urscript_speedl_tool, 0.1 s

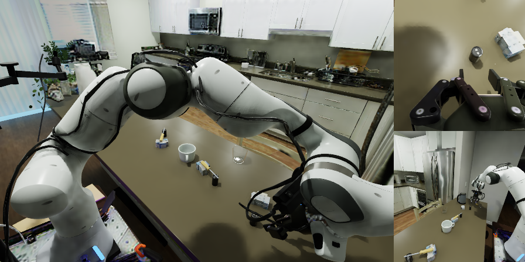R 247 546 385, -36 81 46, 78 -1 63, 50. Camera 628, 1 49 87, 100 -2 0

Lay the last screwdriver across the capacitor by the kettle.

speedl(in_tool([-0.153, -0.076, -0.073, 0.42, -0.75, -0.92]), a=5)
rq_move(112)
